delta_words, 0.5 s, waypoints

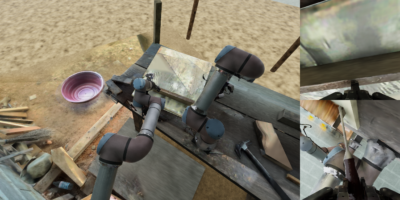R 476 961 671, -57 -5 -82, 68 53 -51, 24. L 63 1022 820, 45 74 50, -74 0 67, 0. Camera 1102, 0 83 56, 100 0 0

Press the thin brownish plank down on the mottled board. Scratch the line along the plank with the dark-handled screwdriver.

R right 30 up 41 away 14 tipaway 12 cw 4 tipright 7 close 24 L left 3 up 9 near 6 tipaway 0
